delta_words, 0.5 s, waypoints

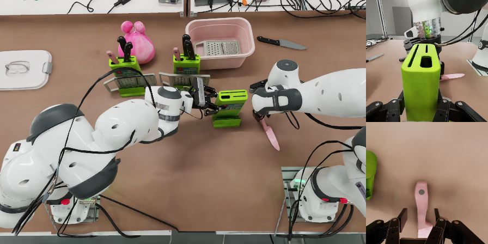R 381 998 359, 7 98 -20, 93 1 37, 50. L 168 898 396, 94 33 8, 8 0 -100, 49. Camera 1035, -1 95 32, 100 1 0

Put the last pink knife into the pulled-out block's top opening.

R down 16 away 2 tipaway 0 L right 0 tipaway 0 close 40
